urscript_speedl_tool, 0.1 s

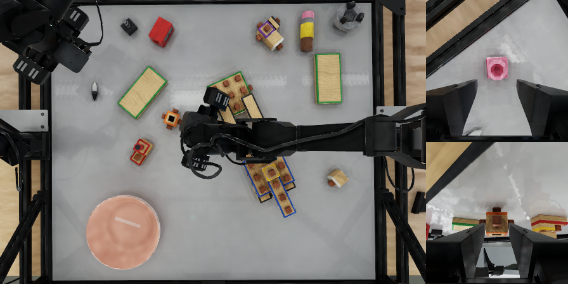R -66 671 49, -67 70 23, -32 0 -95, 28. L -369 656 233, -21 96 15, 58 0 81, 45. Camera 716, -1 100 1, 100 1 0

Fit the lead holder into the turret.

speedl(in_tool([0.000, 0.000, 0.000, 0.00, 0.00, 0.00]), a=5) # right
rq_move(165) # right
speedl(in_tool([-0.006, -0.001, 0.001, 0.03, 0.02, -0.04]), a=5) # left
rq_move(110) # left
